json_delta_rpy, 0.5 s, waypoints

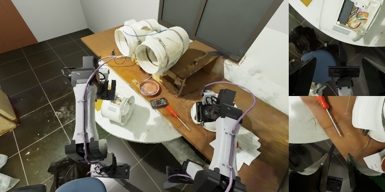R 250 -256 205, 58 13 -81, 17 -98 -3, 34. L 274 254 281, 46 -1 -89, 2 -100 2, 87. Camera -120 34 827, 62 2 -78, 6 -100 2

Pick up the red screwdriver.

{"right": {"position": {"x": 28.3, "y": -1.1, "z": -136.3}, "rotation": {"roll": -3.4, "pitch": -32.0, "yaw": 29.2}}}
